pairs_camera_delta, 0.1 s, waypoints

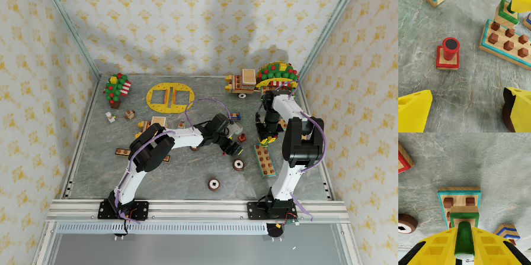R 301 37 990, 2 70 71, 99 -12 9, 15. L 165 51 1024, 73 24 64, 43 58 -70, 82. Camera 954, 1 -49 -87

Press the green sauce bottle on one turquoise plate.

R: position x=+8 y=+0 z=+5 rotation rx=+0.0 ry=+0.4 rz=+0.0 grip=-15 | L: position x=+2 y=-4 z=-4 rotation rx=+0.6 ry=+0.7 rz=-0.5 grip=+1
